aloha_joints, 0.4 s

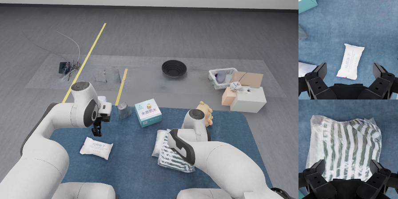R joints 1 -28 6 -168 5 140 57, 319 -210 159, -1 0 -100, -99 15 1, 85. L joints 1 -40 1 -153 -1 113 44, 333 260 301, 0 -2 -100, -100 -5 1, 85. Camera -81 -17 1072, 63 3 -78, 5 -100 0
[0.017, -0.693, 0.020, -2.666, -0.009, 1.967, 0.772, 1.00, 0.022, -0.484, 0.113, -2.932, 0.088, 2.438, 0.998, 1.00]

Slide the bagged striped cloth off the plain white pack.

[0.017, -0.693, 0.020, -2.666, -0.009, 1.967, 0.772, 1.00, 0.028, -0.360, 0.145, -2.957, 0.106, 2.594, 1.055, 1.00]
